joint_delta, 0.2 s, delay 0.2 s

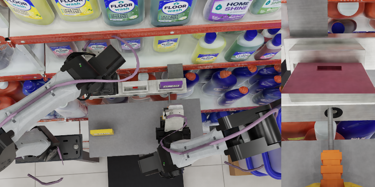R joints 103 102 46 -51 47 110, 72 -80 42, 76 -3 -65, -1 -100 3, 15. L joints -50 78 57 -62 -6 -50, 169 135 119, 16 -1 -99, -1 -100 1, 68. Camera -84 22 1116, 22 -1 -98, -6 -100 0

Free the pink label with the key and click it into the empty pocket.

R511510506475486514485 L496499478502506494487
